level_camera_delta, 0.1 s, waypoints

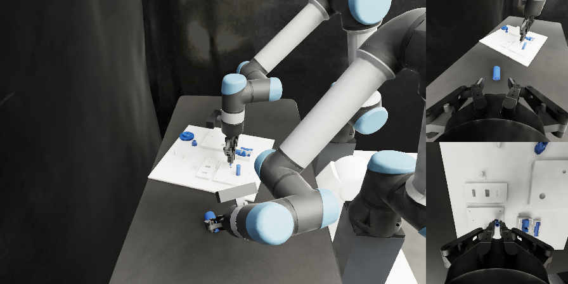R 66 712 995, 0 100 0, 32 0 95, 11. L 31 655 637, -27 67 69, 93 0 36, 59. Camera 771, 0 55 84, 100 0 0

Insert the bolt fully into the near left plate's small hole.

R500500497500500500489 L500500500499500500501
